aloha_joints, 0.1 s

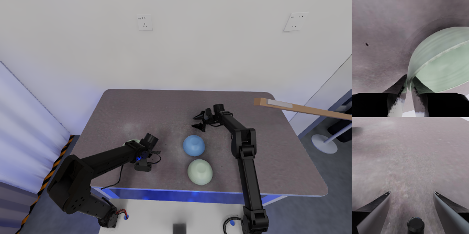R joints 8 152 125 -31 -60 -55, 557 -81 28, 14 89 -43, 99 -16 -2, 62. L joints -29 88 48 -26 -26 158, 324 208 51, 50 21 -84, -3 97 22, 5. Camera -63 8 800, 65 3 -76, 5 -100 0
[-0.514, 1.541, 0.837, -0.452, -0.451, 2.757, 0.06, 0.134, 2.652, 2.190, -0.540, -1.052, -0.956, 0.70]

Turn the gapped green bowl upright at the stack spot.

[-0.518, 1.540, 0.827, -0.446, -0.451, 2.754, 0.24, 0.134, 2.652, 2.190, -0.540, -1.052, -0.956, 0.69]
